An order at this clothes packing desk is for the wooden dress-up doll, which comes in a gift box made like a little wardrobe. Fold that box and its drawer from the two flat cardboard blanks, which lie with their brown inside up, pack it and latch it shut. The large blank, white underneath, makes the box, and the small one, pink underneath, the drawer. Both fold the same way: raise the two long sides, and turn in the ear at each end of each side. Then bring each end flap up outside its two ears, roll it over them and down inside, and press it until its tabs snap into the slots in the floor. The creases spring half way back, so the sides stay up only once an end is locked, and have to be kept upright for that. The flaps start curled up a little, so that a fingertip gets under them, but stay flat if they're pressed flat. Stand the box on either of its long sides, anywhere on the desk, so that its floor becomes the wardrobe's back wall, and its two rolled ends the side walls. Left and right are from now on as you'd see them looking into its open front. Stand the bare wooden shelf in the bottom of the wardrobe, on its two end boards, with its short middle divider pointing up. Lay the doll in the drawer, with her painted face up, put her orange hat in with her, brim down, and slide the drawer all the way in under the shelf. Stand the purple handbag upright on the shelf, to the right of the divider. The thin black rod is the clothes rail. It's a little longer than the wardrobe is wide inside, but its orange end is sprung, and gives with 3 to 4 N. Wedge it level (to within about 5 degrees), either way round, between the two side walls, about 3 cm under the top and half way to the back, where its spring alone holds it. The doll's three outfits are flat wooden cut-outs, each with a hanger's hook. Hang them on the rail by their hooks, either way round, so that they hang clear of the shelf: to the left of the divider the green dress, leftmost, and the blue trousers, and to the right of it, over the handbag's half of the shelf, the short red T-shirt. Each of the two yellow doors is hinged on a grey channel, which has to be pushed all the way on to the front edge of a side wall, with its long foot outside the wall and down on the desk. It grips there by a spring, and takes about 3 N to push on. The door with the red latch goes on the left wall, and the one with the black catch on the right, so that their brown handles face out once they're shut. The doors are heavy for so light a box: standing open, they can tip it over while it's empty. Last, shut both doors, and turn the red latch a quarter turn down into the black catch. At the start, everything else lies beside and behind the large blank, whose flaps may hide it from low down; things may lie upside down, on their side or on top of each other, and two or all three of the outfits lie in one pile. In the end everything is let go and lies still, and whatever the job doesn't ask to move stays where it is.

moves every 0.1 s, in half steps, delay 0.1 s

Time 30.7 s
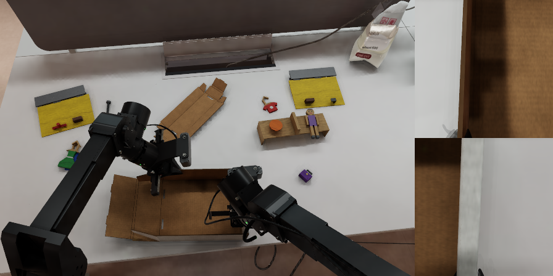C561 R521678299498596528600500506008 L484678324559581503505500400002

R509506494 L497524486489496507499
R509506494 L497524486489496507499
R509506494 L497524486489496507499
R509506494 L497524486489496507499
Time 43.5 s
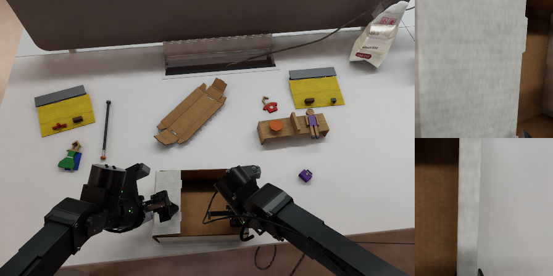C561 R521678299501596527600497506008 L475674298553581524583444507065

R509506496 L492508508506500500489
R509506494 L500498510506502500500
R509506494 L502500510506502509495
R509506494 L500506508504500517495
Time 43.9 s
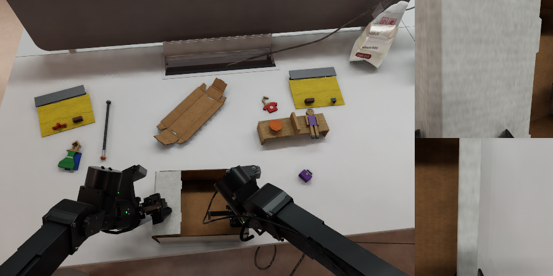C561 R521678299501596527600497506008 L473676298552582524583445507048

R509506494 L500508508506500523493
R509506496 L498510509504500526495
R509506494 L496514509503500530495
R509506494 L496516509504498534500
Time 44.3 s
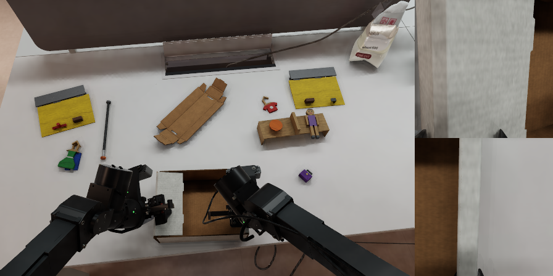C561 R521678299501596527600497506008 L473677298542588523589456506041

R509506494 L494516508503498538495
R509506494 L493516506503498538500
R509506494 L489518507503496536493
R509506494 L487518505502496534494
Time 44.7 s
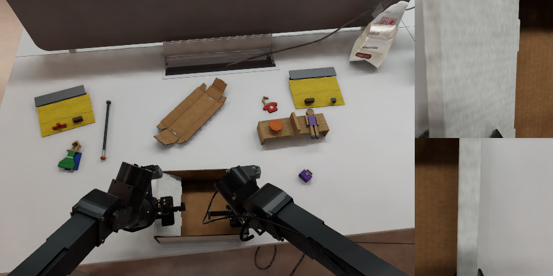C561 R521678299501596527600497506008 L472680298523595523597476504036

R509506494 L487518505502496534492
R509506494 L487516505502496533494
R509506494 L487512505501496522500
R509506494 L484510504502496518486
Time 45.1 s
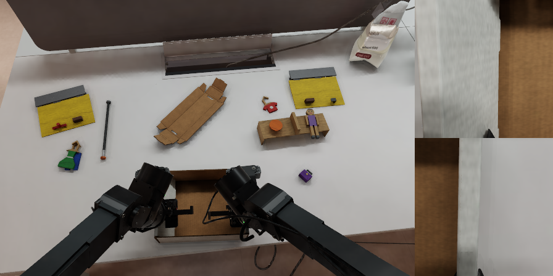C561 R521678299501596527600497506008 L471682298506597522600493504027

R509506494 L481508505504496517486
R509506496 L479510505504498517492
R509506494 L483508506504498516500
R509506494 L485506506503498512500
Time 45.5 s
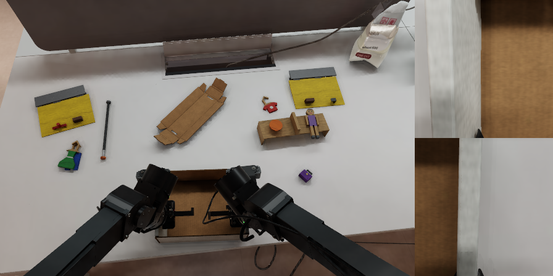C561 R521678299501596527600497506008 L470683298500597522600499504015

R509506496 L485506506503496512500
R509506494 L485506506504496509500
R509506494 L485506506504496509500
R509506494 L485506506504496509485
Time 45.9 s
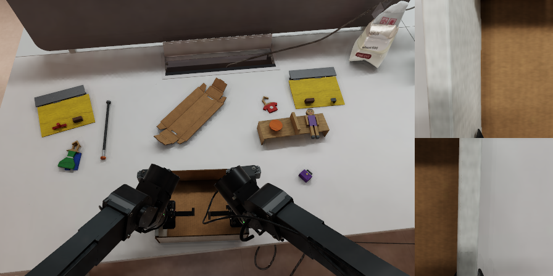C561 R521678299501596527600497506008 L470684298499597522600501504015

R509506496 L485504506502498508485
R509506496 L493504504500500502493
R509506494 L495502503500500502493
R509506494 L495502503500500502493
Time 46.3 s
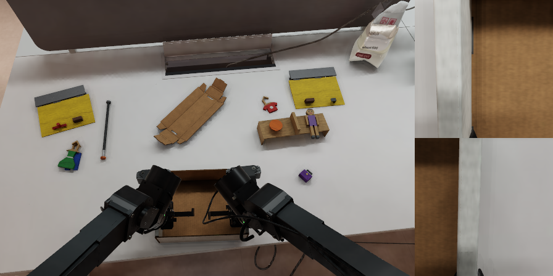C561 R521678299501596527600497506008 L469684298496597523600503505008

R509506494 L495502503
R509506496 L495502503
R509506496 L495502503
R509506494 L495502503
R509506494 L495502503
R509506494 L495502503
R509506496 L495502503
R509506496 L495502503
R509506494 L495502503
R509506494 L495502503
R509506494 L495502503
R509506494 L495502503
R509506494 L495502503502500501517
R509506496 L495502503500500502517
R509506496 L495500503500500502513
R509506494 L504492501
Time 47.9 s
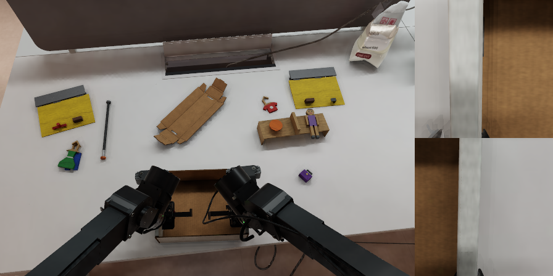C561 R521678299501596527600497506008 L467686298494597523600505505023

R509506494 L506490500
R509506496 L504492501
R509506494 L504492501
R509506494 L502494501
R509506496 L502496501
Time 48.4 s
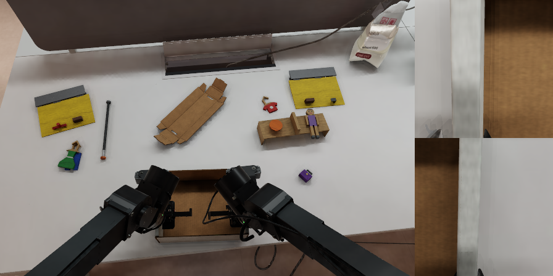C561 R521678299501596527600497506008 L467685298494597523600505505024

R509506496 L502472493
R509506494 L502448485
R509506494 L503432479
R509506494 L501434477
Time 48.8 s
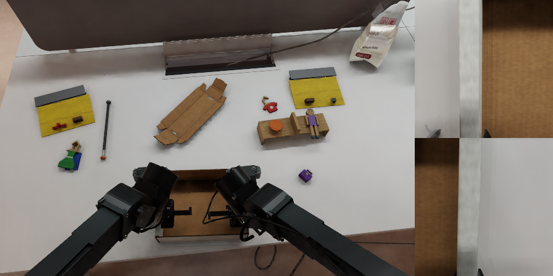C561 R521678299501596527600497506008 L467680298495597524600504505024

R509506494 L481458505504498499500
R509506494 L462476536510498498500
R509506496 L457488552512498497500
R509506496 L459488560515500494500
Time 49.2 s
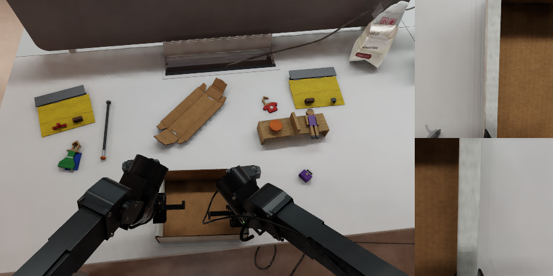C561 R521678299501596527600497506008 L463670300495596527600503507024

R509506494 L464488561515502494500
R509506494 L465490558515502494500
R509506494 L465496560516502496500
R509506494 L462502563516502498500
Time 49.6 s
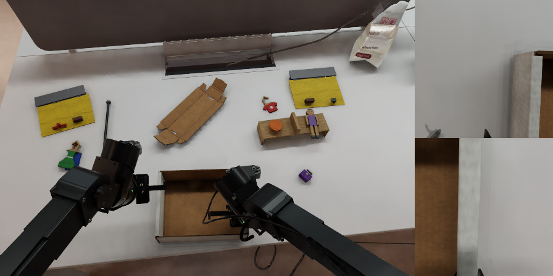C561 R521678299501596527600497506008 L454667311497593536600500509024

R509506496 L465502560516502498500
R509506496 L464504563516502498500
R509506494 L463504565518502500500
R509506494 L464506563518502500500
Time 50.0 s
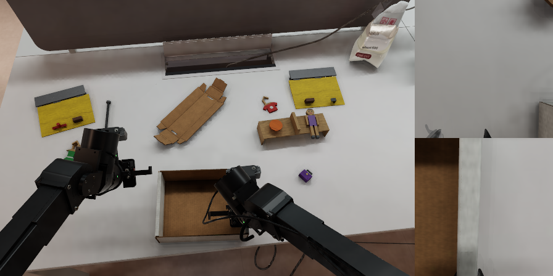C561 R521678299501596527600497506008 L446667322496589545600499509024

R509506494 L464508563518502500506
R509506496 L461510567519502501506
R509506496 L464510564517502502500
R509506494 L464512563519500501500
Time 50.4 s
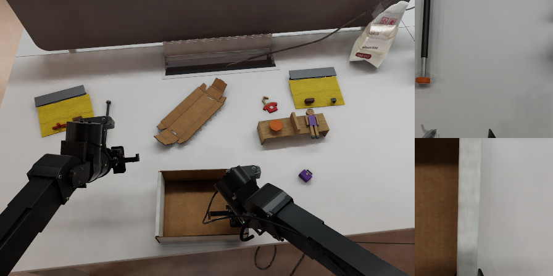C561 R521678299501596527600497506008 L438669331495585553599500510029

R509506494 L466514562519500501500
R509506496 L467516560517500504500
R509506496 L481510540513502503500
R509506494 L484506535511502501500
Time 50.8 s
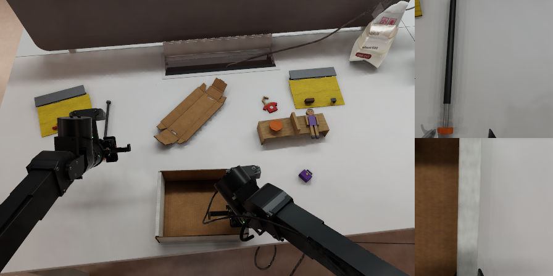C561 R521678299501596527600497506008 L430672342492579561599501512029

R509506494 L486506534511502501500
R509506494 L485512532509502502500
R509506494 L488510526508500500500
R509506496 L491504523508500500500
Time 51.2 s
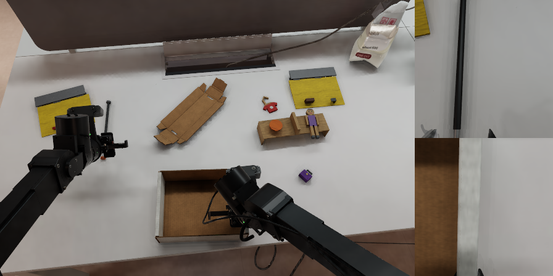C561 R521678299501596527600497506008 L426674347490576564599503512029

R509506494 L493502522508502500500
R509506494 L493504522506502500500
R509506496 L495506520506502500500
R509506494 L494506518506502500500
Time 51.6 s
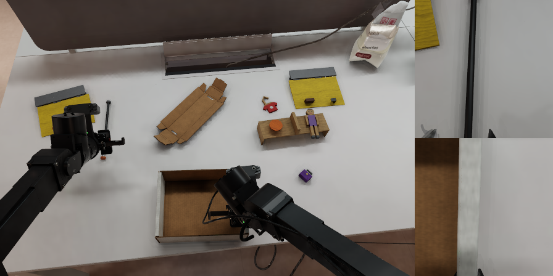C561 R521678299501596527600497506008 L424675350489574566599503513029

R509506494 L498504517506502500500
R509506496 L501502512
R509506494 L502500510
R509506494 L502500508
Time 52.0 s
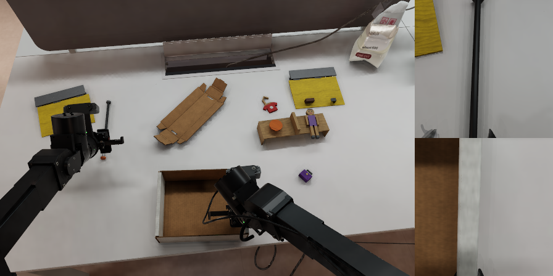C561 R521678299501596527600497506008 L423676351489573567599504513029

R509506496 L502500508
R509506494 L504500507
R509506494 L503500505
R509506496
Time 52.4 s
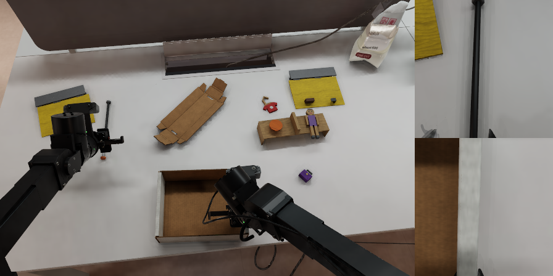C561 R521678299501596527600497506008 L423676352489572568599504513029

R509506496
R509506494
R509506494
R509506496
R509506496
R509506494
R509506494 L501522512500500500495
R509506494 L502542524500502500495
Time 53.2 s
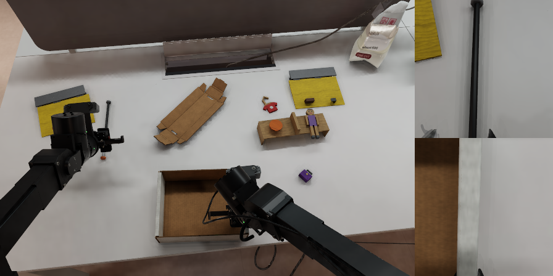C561 R521678299501596527600497506008 L423676353489572569599503513028

R509506496 L500536518
R509506496 L500530516
R509506494 L499522523
R509506494 L501526520
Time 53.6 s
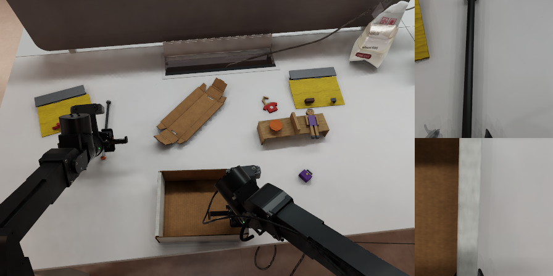C561 R521678299501596527600497506008 L423683357490572568599503512025

R509506496 L501526514
R509506496 L499516515
R509506494 L497512513
R509506496 L498508509
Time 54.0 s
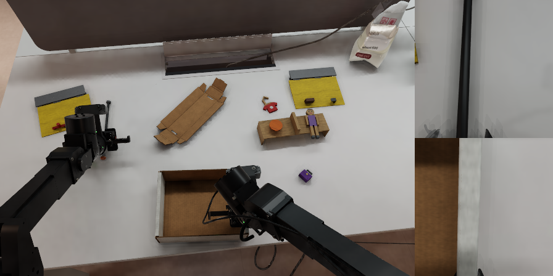C561 R521678299501596527600497506008 L423688359490572568599503512025

R509506496 L500508506
R509506494 L500508508
R509506494 L498512509
R509506496 L498516507
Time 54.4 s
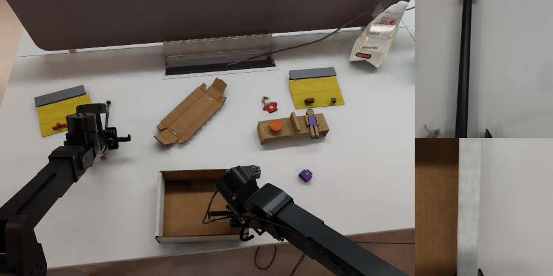C561 R521678299501596527600497506008 L423689362490572569599503512025

R509506496 L499516502
R509506494 L500514498
R509506494 L500516494
R509506496 L500516492
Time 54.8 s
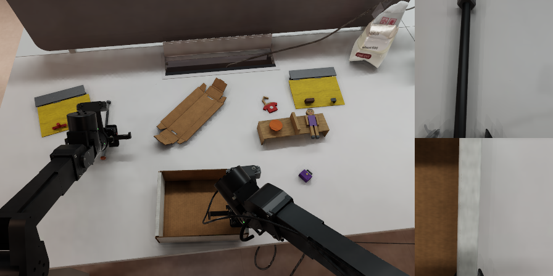C561 R521678299501596527600497506008 L423689363490570570599503512025

R509506494 L500516490
R509506494 L500516490494500500475
R509506496 L500514492494500500475
R509506496 L496514491494500501489
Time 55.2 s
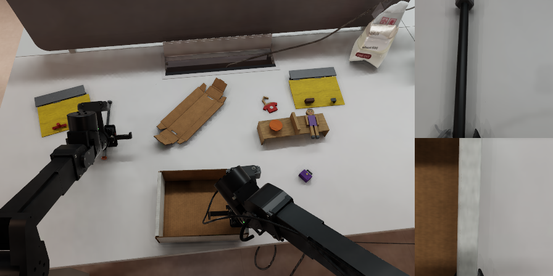C561 R521678299501596527600497506008 L424689364491570571599502510009

R509506494 L496514491
R509506494 L498512492
R509506496 L498512492
R509506496 L498512492
R509506494 L498510492
R509506494 L498510492
R509506494 L499510494
R509506496 L499508494
R509506496 L499508494
R509506494 L499508494
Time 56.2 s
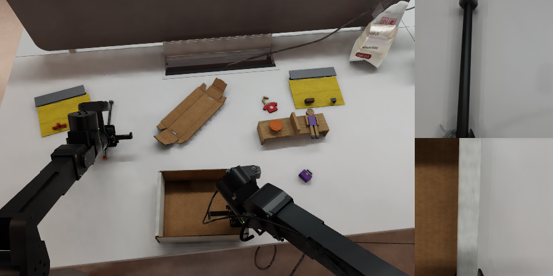C561 R521678299501596527600497506008 L424689364491570570599503510006

R509506494 L499506496
R509506496 L499506496
R509506496 L499506496
R509506494 L499506496
R509506494 L499506496
R509506496 L499506496
R509506496 L499506496
R509506494 L499506496
R509506494 L499506496
R509506496 L499506496
R509506494 L499480496
R509506494 L499456494
R509506496 L499436496
R509506496 L504414507506500499495
R509506494 L527400501511512495495
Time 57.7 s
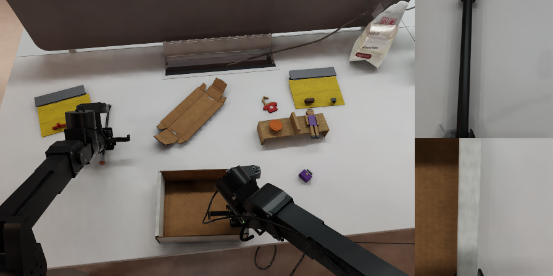C561 R521678299501596527600497506008 L423688359491577563599504510006

R509506494 L550386494515522492495
R509506496 L566380492518530489495
R509506494 L574384492518534489495
R509506494 L578398489517536487495
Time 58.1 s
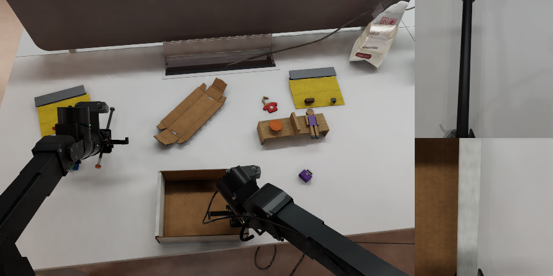C561 R521678299501596527600497506008 L429679351500582558600501499006

R509506496 L575406487517534485495
R509506496 L573412488517534485495
R509506494 L575412487517534485495
R509506494 L553424505529550509495
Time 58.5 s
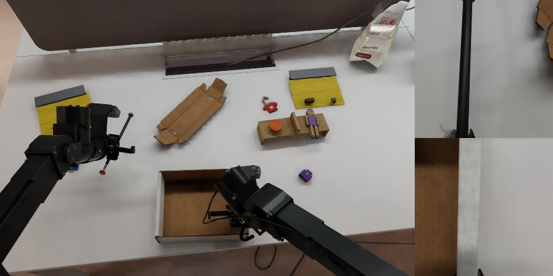C561 R521678299501596527600497506008 L440673343517584552598493480006

R509506494 L532434521541568533495
R509506496 L516440533549576548495
R509506494 L515440533552580551495
R509506494 L515438535552580551495
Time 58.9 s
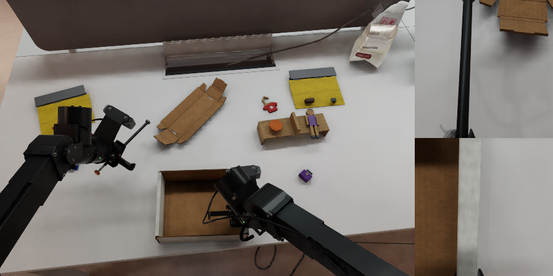C561 R521678299501596527600497506008 L444671340522584551581513444006

R509506494 L517438535552580553495
R509506494 L541436517544564526495
R509506494 L563432497531550501495
R509506496 L561430503524532490496
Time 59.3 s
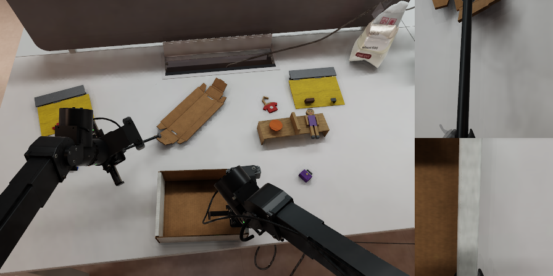C561 R521678299501596527600497506008 L447671338525583550544537418006

R509506496 L564434499521528485495
R509506494 L570440491520530483495
R509506494 L562440499521524485496
R509506494 L565444498520526483496
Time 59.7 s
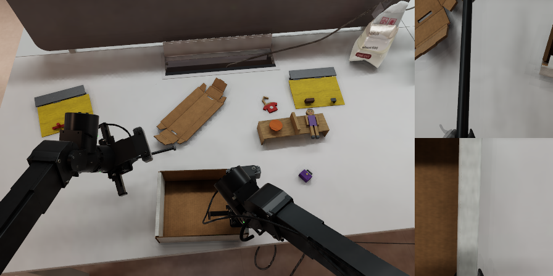C561 R521678299501596527600497506008 L456670331538582543532532411006

R509506494 L570450491520528481495
R509506496 L563450495520524481495
R509506494 L565456496522524480495
R509506494 L563462497522524480495
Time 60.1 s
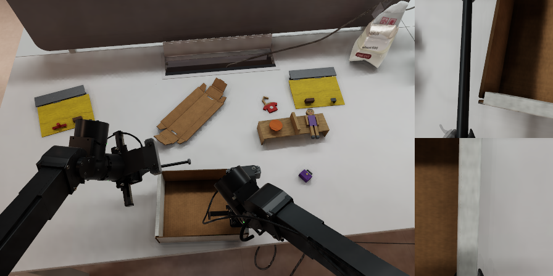C561 R521678299501596527600497506008 L465671324549580536523528407006

R509506496 L565462498522524480495
R509506496 L560462500522522480496
R509506494 L562466493517524479496
R509506496 L563468488514524480496
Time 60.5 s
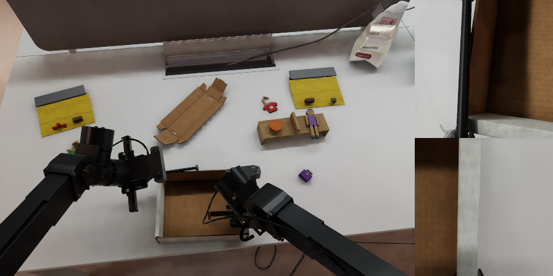C561 R521678299501596527600497506008 L469672322554576535518530406006

R509506496 L564468484511524479496
R509506496 L567470481511526479496
R509506496 L571472478509526477496
R507506496 L572474474507526478496
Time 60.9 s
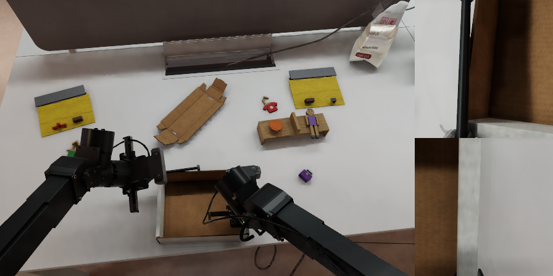C561 R521678298501596527600497506008 L470672322555575536516533407006

R507506496 L575476471504528476496
R507506496 L579480468504530476496
R507506496 L575480469502528477496
R506506499 L573480470501526479496
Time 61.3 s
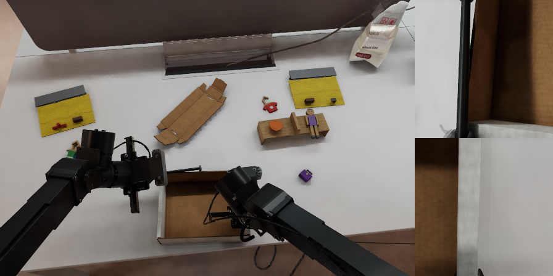C561 R521678298502596526600496506008 L471672322557573537515535407006

R504506499 L569480471501524481496
R502506500 L567482471500522482496
R502506500 L567482471500522482496
R502506500 L567482471500522482496
R502506500 L567482471500522482496
R502506500 L567482471500522482496
R502506500 L567482471500522482496
R502506500 L567482471500522482496
R502506500 L567482471500522482496
R502506500 L567482471500522482496
R502506500 L567482471500522482496
R502506500 L567482471500522482496
R502506500 L500500500500500500496
R502506500
R502506500 L508500498
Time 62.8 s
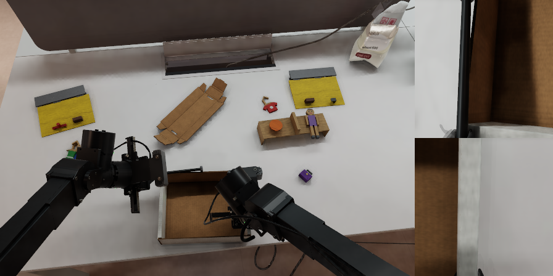C561 R522678298503597526600496506008 L471672322559572536514535407006

R502506500 L508498498
R502506500 L508498498
R502506500 L508482498
R502506500 L510464498
R502506500 L523458492503508497496
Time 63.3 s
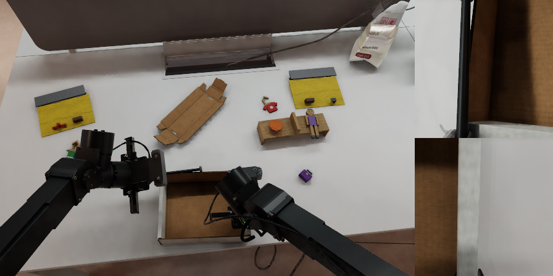C561 R522678298502597526600496506008 L471672322558573535514533407006

R502506500 L536456489506512492496
R502506501 L550462487507516488496
R502506501 L551462500515516484496
R502506500 L543460514518512483496
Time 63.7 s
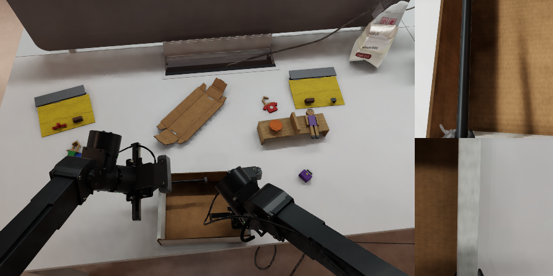C561 R522678298502597526600496506008 L475672315560576526509526404006

R502506501 L538458521521510485496
R502506501 L533456527521506485496
R502506501 L528462528521504486496
R502506501 L524466529521504486496
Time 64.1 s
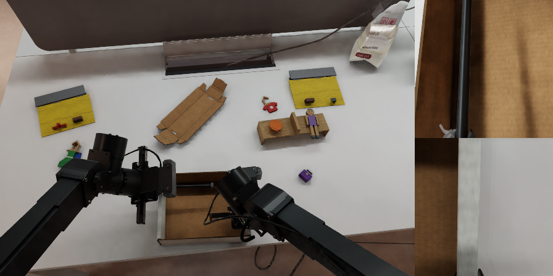C561 R522678298502597526600496506008 L478673313562575523506525403006

R502506500 L526470529521506486496
R502506500 L525474527519504487496
R502506501 L521476528520504489496
R502506501 L519476526518502491496
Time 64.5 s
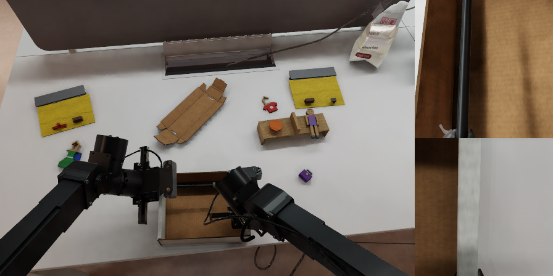C561 R522678298502597526600496506008 L479673314565572524506527404006

R502506501 L516476525517502494495
R502506500 L515476525515502494495
R502506501 L514476523515502494495
R502506501 L514476523515500494495
